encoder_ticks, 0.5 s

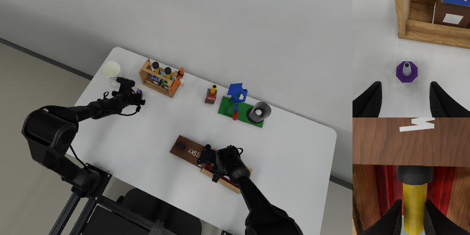R joints 34 108 -57 -7 48 -47, 259 -146 38, -1 -9 -100, 100 -8 0, 20. L joints 0 102 -42 -27 -8 23, 399 321 62, 64 6 -77, 10 -99 0, 44. Camera 109 -19 869, 31 14 -94, 42 -91 0
2440,3275,1395,1972,2593,1517,20,2050,3210,1568,1741,1962,2308,44

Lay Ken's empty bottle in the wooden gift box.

2439,3279,1406,1971,2571,1526,0,2050,3210,1568,1741,1962,2308,44
